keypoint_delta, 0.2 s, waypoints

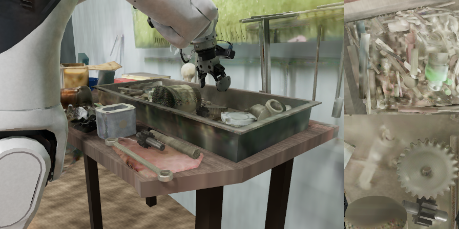R 146 180 929, 25 96 15, 63 -4 -77, 100. L -26 -36 1138, 50 82 27, 50 -2 -86, 120. Camera 265, 0 28 96, 100 0 0

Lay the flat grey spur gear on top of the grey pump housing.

R512510486499506493498498481
